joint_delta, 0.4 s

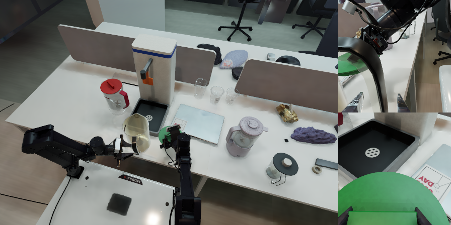R joints 12 57 26 4 -20 -10, 303 -168 148, 73 53 -43, 58 -81 -2, 64. L joints -57 75 10 65 16 11, 153 -13 165, 29 -96 -1, -95 -29 -15, 35. Camera -210 -290 1056, 58 15 -80, 27 -96 1

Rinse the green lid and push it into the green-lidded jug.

R549467602395567533459 L500500500500500500501
